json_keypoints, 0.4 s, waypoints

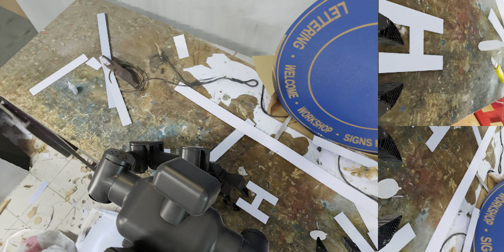R 230 -509 112, 65 40 -64, 53 -85 0, 83. L 214 -179 36, -7 -72 -69, -100 9 1, 57. Camera -52 -77 1133, 38 21 -90, 48 -87 0
{"right": {"points": [151.6, -557.0, 189.5, 202.8, -465.1, 112.1, 256.9, -552.7, 112.5]}, "left": {"points": [222.5, -92.4, 118.7, 175.5, -175.9, 36.8, 252.2, -182.9, 36.1]}}

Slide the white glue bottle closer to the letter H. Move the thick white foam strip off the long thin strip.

{"right": {"points": [151.7, -557.3, 189.4, 202.6, -465.0, 112.0, 257.3, -553.3, 112.3]}, "left": {"points": [227.5, -47.6, 187.1, 184.5, -128.0, 98.4, 269.1, -127.9, 97.6]}}
